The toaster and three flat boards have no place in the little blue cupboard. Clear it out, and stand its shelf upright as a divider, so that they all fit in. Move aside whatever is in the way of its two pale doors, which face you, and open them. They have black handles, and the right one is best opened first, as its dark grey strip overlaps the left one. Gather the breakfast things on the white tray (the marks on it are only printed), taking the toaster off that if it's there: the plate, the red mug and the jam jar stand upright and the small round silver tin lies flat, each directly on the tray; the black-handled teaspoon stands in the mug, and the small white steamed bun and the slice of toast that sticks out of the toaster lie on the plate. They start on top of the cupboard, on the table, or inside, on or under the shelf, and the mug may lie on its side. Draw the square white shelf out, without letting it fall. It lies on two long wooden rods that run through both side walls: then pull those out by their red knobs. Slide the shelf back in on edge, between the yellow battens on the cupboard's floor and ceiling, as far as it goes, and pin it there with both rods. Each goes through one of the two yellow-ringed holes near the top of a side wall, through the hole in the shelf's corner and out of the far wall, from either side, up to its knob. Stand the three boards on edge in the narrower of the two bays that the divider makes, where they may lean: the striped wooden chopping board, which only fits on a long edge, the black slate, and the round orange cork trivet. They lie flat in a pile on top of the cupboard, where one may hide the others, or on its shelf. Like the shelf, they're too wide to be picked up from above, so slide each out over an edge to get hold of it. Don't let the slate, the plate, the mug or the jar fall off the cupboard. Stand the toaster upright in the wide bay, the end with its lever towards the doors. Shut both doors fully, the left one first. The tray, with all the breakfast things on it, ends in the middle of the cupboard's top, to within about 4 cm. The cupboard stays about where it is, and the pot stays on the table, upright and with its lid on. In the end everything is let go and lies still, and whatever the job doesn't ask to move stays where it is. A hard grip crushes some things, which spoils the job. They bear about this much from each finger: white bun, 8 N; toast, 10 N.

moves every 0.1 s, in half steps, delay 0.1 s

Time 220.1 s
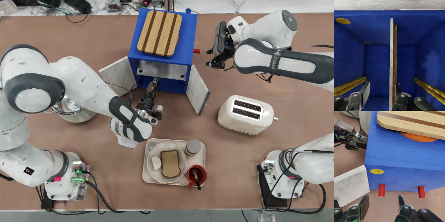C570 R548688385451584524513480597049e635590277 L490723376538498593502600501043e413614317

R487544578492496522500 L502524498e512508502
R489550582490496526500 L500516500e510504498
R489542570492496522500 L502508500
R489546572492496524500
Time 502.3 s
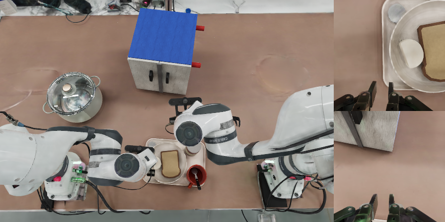C570 R526712319506590543600492502021e624591280 L473741264500600500600500493021e391592268

R561510445496510516500
R557510437490508516500
R559514427486508516500
R549512435486506512500e568496493
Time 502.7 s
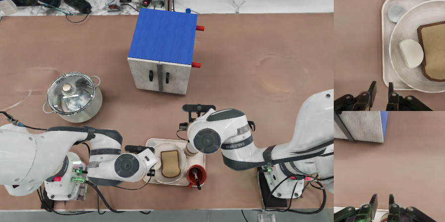C570 R534714312503592538600498497021e633590280 L473741264500600500600500493021e391592268

R549512425480504512500e570498495
R547510419476504512500
R551512415472502512500
R545508435478500510500
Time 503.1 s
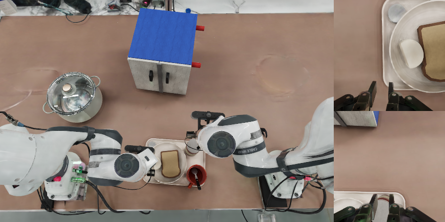C570 R539716301500596527600501495021e641590280 L473741264500600500600500493021e391592268

R545506431476500510500
R547508419472498512500
R551510407468498512500
R543508426476498510500
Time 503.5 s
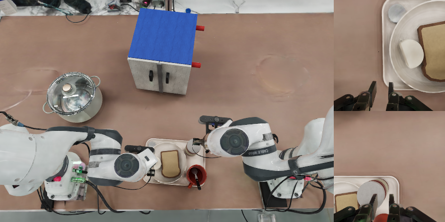C570 R545717291497599514600504494021e649590281 L473741264500600500600500493021e391592268

R541522430476498510500
R537538428474500510500
R527536444480500508500
R516548464488500504500
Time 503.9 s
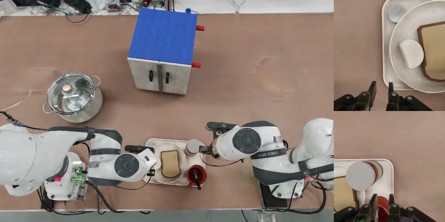C570 R550721282493600503600507493021e653591283 L473741264500600500600500493021e391592268

R504556480494500504500
R496566486
R494572490
R494570492
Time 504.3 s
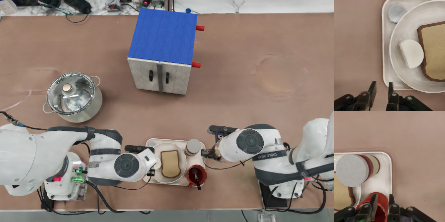C570 R550728280490600501599510493021e650590284 L473741264500600500600500493021e391592268

R494552494
R494544494
R494534494
R492530494
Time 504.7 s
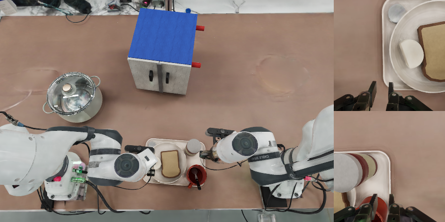C570 R550734280491600501599509493021e641590282 L473741264500600500600500493021e391592268

R492530494
R492530494
R492530496
R492530496
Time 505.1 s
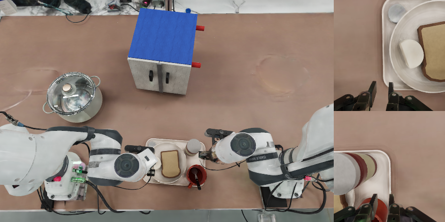C570 R550737280491600501599509493021e638590282 L473741264500600500600500493021e391592268

R492524496
R494518496
R492514496
R492510496
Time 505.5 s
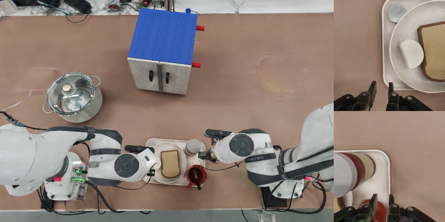C570 R550739280491600501599509493021e635590281 L473741264500600500600500493021e391592268

R492508496
R492508494
R494508496
R496508498
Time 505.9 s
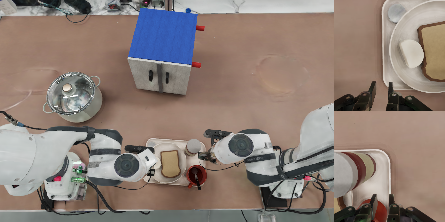C570 R549739279491600500599509493021e634590281 L473741264500600500600500493021e391592268

R498506500
hold
hold
hold
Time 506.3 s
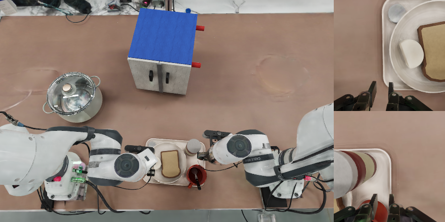C570 R549740279492600501599508494021e632590281 L473741264500600500600500493021e391592268

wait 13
R500512496 L500516500
R500530494 L498532500
R500546494 L500548500
R504562496 L504560498
R504572500 L508570494
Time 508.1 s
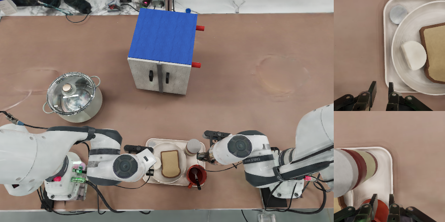C570 R548742278490599499599510492021e628590280 L472743265500600503600500492021e393592269

R504576504502496496500 L510576488494498500500
R504562506502496496500 L512564486492498500500
R502556508504496496500 L512560482492498500500
R500548506504496496500 L514552480492498500500
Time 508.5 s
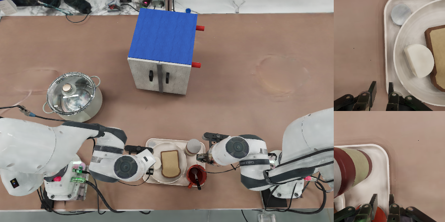C570 R549750278490600499599510491021e620592277 L471751267500600503600501491021e399594274

R496544502504496496500 L516546480494496500500
R494542500504494496500 L518542478494496500500
R494540502504494498500 L518540478494498500500
R494538506504496498500 L518538480494498498500
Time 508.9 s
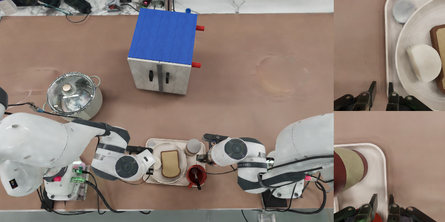C570 R549753278491600499599509491021e615593275 L471754267499600503600501491021e404595277

R494534508 L518536480494498498500
R496532508 L516534480494498500500
R496528508 L516532480494498500500
R496526506 L516530480494498500500
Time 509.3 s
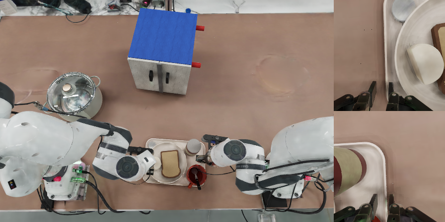C570 R549755278490600500599510491021e612594274 L471756266499600503600501491021e406596278

R496526506 L516528482494496500500
R496526504 L516528482494496498500
R496524504 L514526482494498498500
R496522504 L514526482494498498500
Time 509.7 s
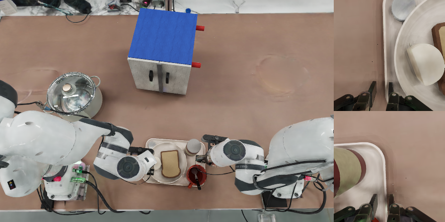C570 R549756278490600500599510491021e611595274 L471757266500600503600501492021e407597278

R496522504 L512524482494498500500
R498520504 L512524482494498500500
R498520504 L510522484494498500500
R498518504 L506520488
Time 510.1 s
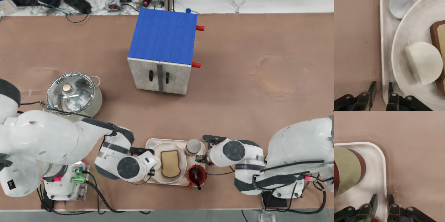C570 R549757278491600500599509492021e609595274 L473758265501600502600500492021e409597279

R498514504 L502514494
R498508502 L500508498
hold
hold
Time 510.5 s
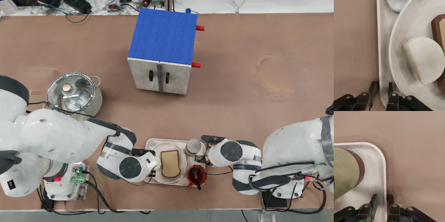C570 R548759279492600501599508493021e607597273 L473760264500600500600500492021e412599280

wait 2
R498494500 L500498502
R496494500 L500496502
R498494500
R500494500
R502496500 L498496502
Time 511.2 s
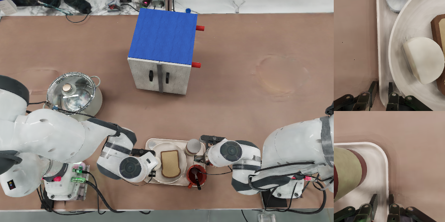C570 R548759279491600501599509493021e606597273 L473760264500600500600500492021e412599280

R504496500 L496496502
R504496500498500498480 L496496502500500502480
R504496500498500498480 L496496502500500502480
R504496500498500498480 L496496502500500502480
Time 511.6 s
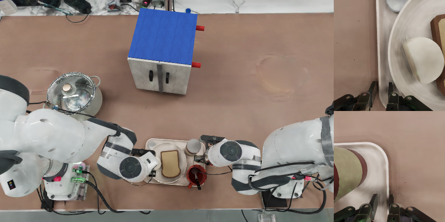C570 R548759279492600501599508493011e606597274 L473760264500600500600500493011e412599281

R500500500 L500500500500500500490
R500500500500500500504 L500500500500500500490
L500500500500500500490
hold
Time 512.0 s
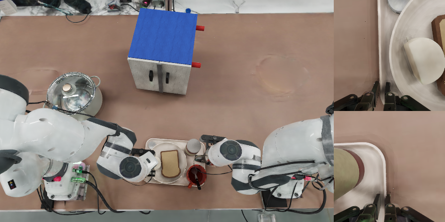C570 R548759279492600500599508492012e607596274 L473760264500600500600500493011e412599281

hold
R498500500500500500487 L500498500
R498498500500500500487 L500496498
R496498500502500500487 L500496500500500500514
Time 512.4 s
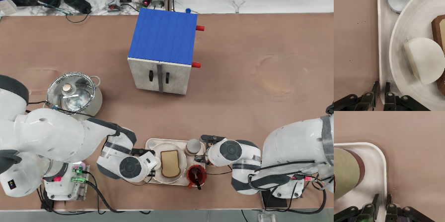C570 R548759279492600500599508492010e607596274 L473760264500600500600500493011e412599281

R492496500502500502491 L500496500500500500510
R492496500502500502511 L500496500500502500510
R492496500500500502511
R492496498500500502511
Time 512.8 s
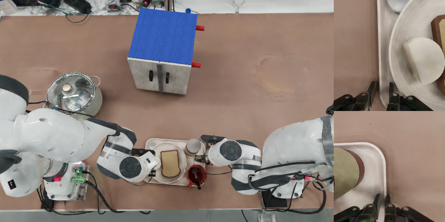C570 R548759279492600501599508493017e607596274 L473760264500600500600500493021e412599281

R494496498
hold
hold
hold
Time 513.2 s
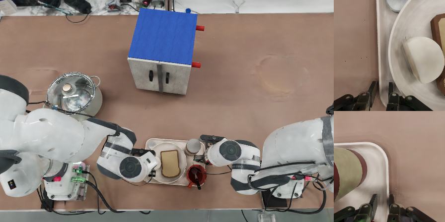C570 R547759279492600501599508493021e607596274 L473759264500600500600500492021e412599281

hold
hold
hold
hold
L498498502502498500479
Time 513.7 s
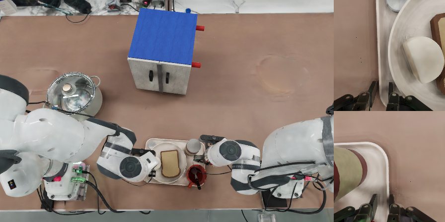C570 R547758279492600501599508493021e607596274 L473759264500600499600500492021e411599281

L498498502502500500479
L498498502502500500480
L498496500502500500490
L498498500502500500490
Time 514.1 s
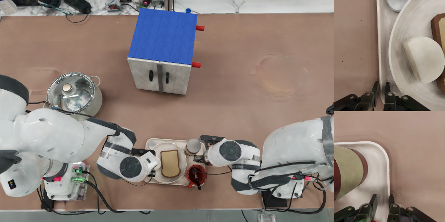C570 R547758279492600501599508493021e607596274 L473759264500600500600500492011e411599281

L498498500502500500490
L498498500
L498498500
L498498500
L498498500
R502500500500500500479 L498498500
R502500500500500500479 L498498500
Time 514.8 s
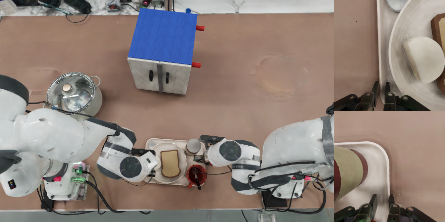C570 R547758279492600501599508493021e607596274 L473759264500600500600500492011e411599281

R502500500500500500480 L498498500
R492496502500500502491 L498498500
R492496502500500502491
R492496502500500502491
R492496502
R492496502
R492496502
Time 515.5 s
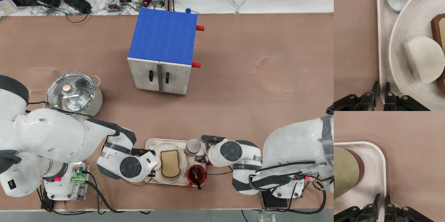C570 R549759279492600501599508492010e607596274 L473759264500600500600500493011e411599281

R492496502
R492496502
R494498502
R494498502
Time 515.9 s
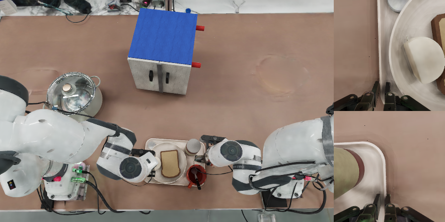C570 R548759279492600501599508493010e607596274 L473759264499600500600501493011e411599280

R494498502
R494498502
R496498500
R496498500
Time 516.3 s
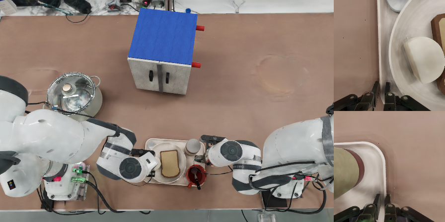C570 R548759279491600501599509492010e607596274 L473759264499600500600501493011e411598280

L504498500
L504498500
L504498500
L504498500
L504498500
L504498500
L504498500
L504498500
R496484500 L504484500
R496470500 L504468500
R496454498 L506454498
R496444496 L506444500
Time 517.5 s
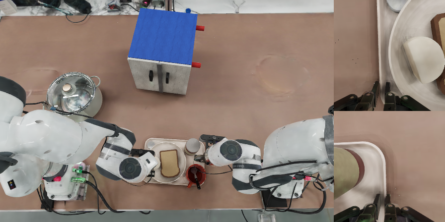C570 R547757280492600501599508494010e609595274 L472757264499600501600501493011e409597279

R498454492 L506456500
R500468492 L508470502
R502484490 L510484502
R502494490 L512492500
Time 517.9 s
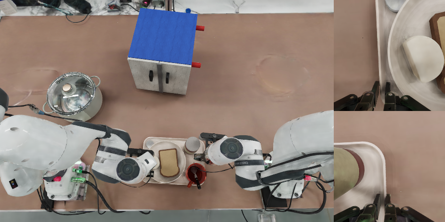C570 R547751280492600501599508494010e615593276 L472752264499600502600501492012e403595276

R504498490 L512496498
R502498492 L512498498
R502498492 L512498498
R502498492 L512498498
R504470492 L516468498492498498490
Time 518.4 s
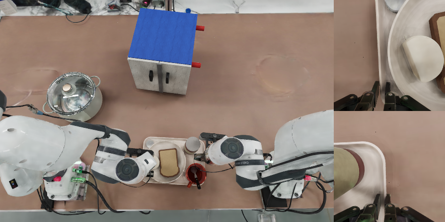C570 R547751280492600501599508494010e617593277 L472752264499600502600501492012e401594275

R502440492 L520438498492496498490
R502414498 L518412506
R498394500 L514394514
R492384514 L508384526
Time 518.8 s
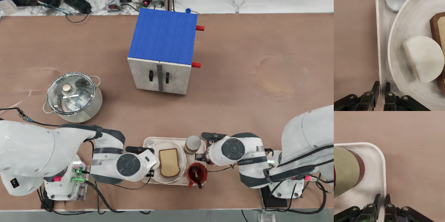C570 R547744279493600502600507493010e626591280 L472744264498600498600502493012e393593270

R488380528 L504380538
R482382542 L499382548
R475386550 L495386554
R473390556 L493390554
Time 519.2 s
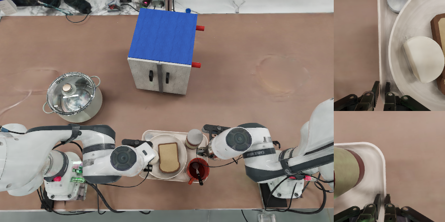C570 R546727284492600500599508491009e644590286 L471728270498600500600502492011e377591261

R471394558 L491392554496498496490
R471394558502494502491e552508499 L491394552494498496490
R471396558502494500491e540506494 L491396550494498496490
R471396556 L491396550494498496490
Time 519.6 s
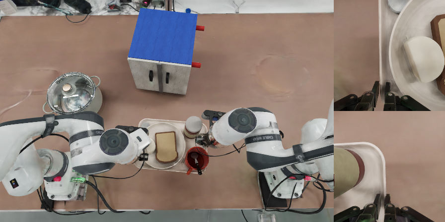C570 R543712294491600500599509491009e655592288 L468713280499600501600501493011e363593255

R471398550 L491398552
R471400548 L489398554e468514474
R471402546 L489398558e478512476
R471404548 L489398562
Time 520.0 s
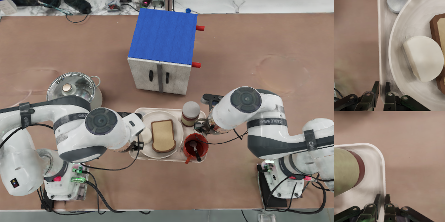C570 R540696303491600502599509492009e660593289 L465698287501600499600499494011e355596251

R471404548 L487398562
R471406550 L487400564
R471408552e470490482 L487404566
R473416558e462488482 L487412574
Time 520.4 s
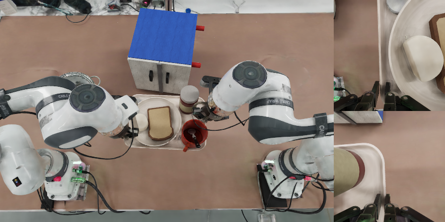C570 R538681312490599502599510492009e661593289 L462683296502600500600498494011e352598248

R473424566 L487420584
R473444572498498494492 L487440592496502506490
R473462576498498492492 L487456596496502508490
R477484560498498490492 L491478580494502510490
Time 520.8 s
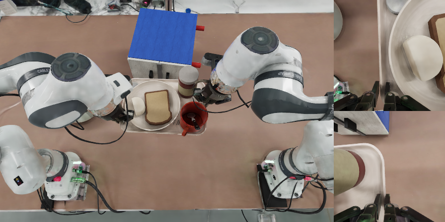C570 R536668323487599502599513491008e661593288 L461670308505600502600495493011e352598249

R481500564498498488492 L495494584494502510490
R485510570498498488492 L499506590492504512490
R485514562498498488492 L499510582492504512490
R487516570498498488492 L501514592492504512490
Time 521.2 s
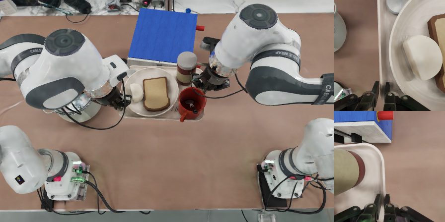C570 R535665334486599501599514490008e656592289 L459667319505600502600496492011e356596252

R489518576498498488492 L503518598494504510490
R489518568500498488492 L503520588494504510490
R489520574500498488492e414488487 L503522596494504510490
R489520578500498488492e408490487 L501522600494504510490
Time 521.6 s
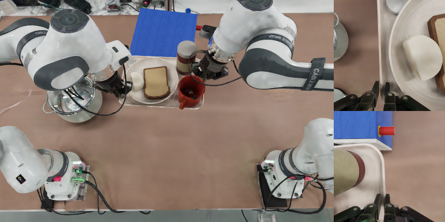C570 R535666345487599501599513489008e651591289 L459667330504600501600496492011e361593257

R487520570500498488492 L501522592494504508490
R485522578500498488492 L499524598496504508490
R485522582500498490492 L499526604496504510490
R485522574500498490492 L499526594496502510490
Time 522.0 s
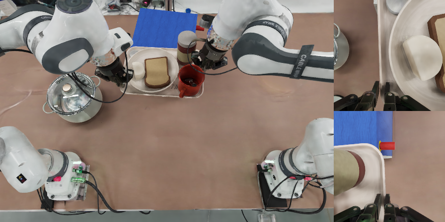C570 R535666355487599501598513488008e645591289 L460667342504600501599496491011e366592262

R485522580500498490492 L499526600496502510490
R485522584500498490492 L499528606496504508490
R485522574500498490492 L497528596496504508490
R485522580500498490492 L497530602496504508490
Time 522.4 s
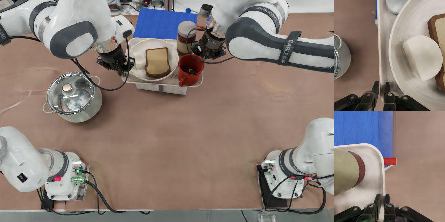C570 R536666367487599502598513488008e638591289 L460667354504600501599496490011e372591269

R483522586500498490492 L497530608496504508490
R483522578500498490492 L497528598496502510490
R483522584500498488492 L495530606496502510490
R483522588500498488492 L495532610496502510490
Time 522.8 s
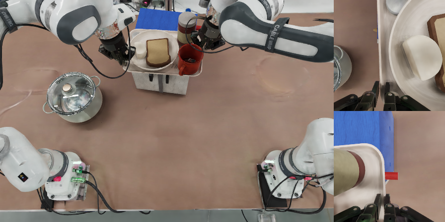C570 R536666377487599502598513487008e629592291 L460667365504600501599496489011e377590275

R481522578500498490492 L493532598496502510490
R479524584500498490492 L493534604496504510490
R479526588500498490492 L491534608494504510490
R477526578500498490492 L491534598494502510490
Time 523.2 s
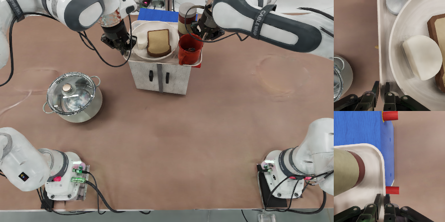C570 R537666389487599502598513485008e620594293 L460668377504600501599496488011e382591283

R477528584500498490492 L491534602494502510490
R477530586498496490492 L489536604494502510490
R477530578498496492492 L489534594494502510490
R477536574498496492492e421556557 L489540590492502510490
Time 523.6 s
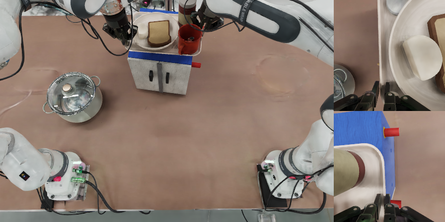C570 R537665400488599502598512484008e611598297 L460668390504600502599496487011e388593290

R475542566498496492492 L489544582492502510490
R475544558498496492492 L489546572492502510490
R475546550498496492492 L489546562492502508490
R476544536498494494492 L489542548492500508490
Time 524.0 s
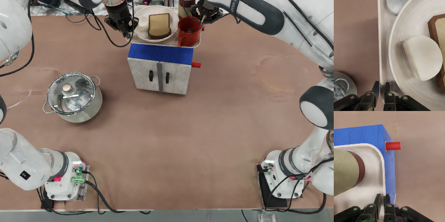C570 R537666408489599503598511483008e605602302 L460669399503600503599497486011e392595296

R476550522498494494492 L490546534490500508490
R476554512496494494492 L490550522490500508490
R476558508496494496492 L490554516490500506490
R474560506496494496492 L490556516492500506490
